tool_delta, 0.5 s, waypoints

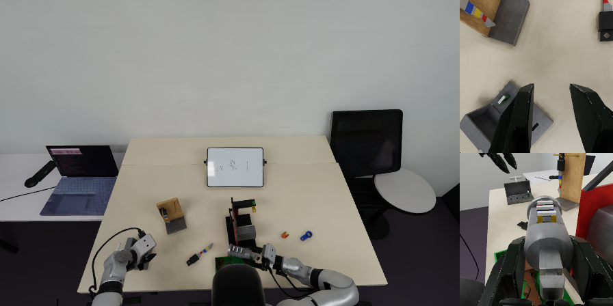R 43 891 287, -96 7 28, 28 3 96, 36. L -307 875 295, 33 82 47, 63 18 -75, 30. Camera 1009, -1 75 67, 100 2 0

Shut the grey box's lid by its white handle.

R500499500501500500464 L385435475552492441501
